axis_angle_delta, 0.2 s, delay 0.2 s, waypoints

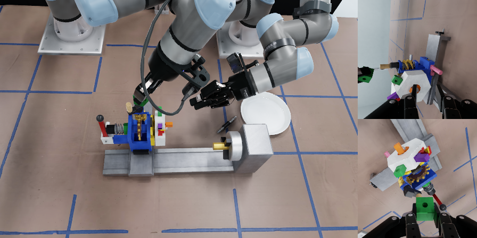R 501 -42 255, 6 -46 -88, 84 -46 30, 29. L 460 110 162, 13 -87 -47, -15 45 -88, 32. Camera 869 17 792, -49 6 -87, 2 100 5

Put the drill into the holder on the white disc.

right position: -1.9 2.7 -1.1; rotation: -0.47 -0.31 0.82 16.7; gripper: 0.0
left position: -1.6 2.3 -1.6; rotation: -0.02 0.63 0.78 16.9; gripper: 3.1
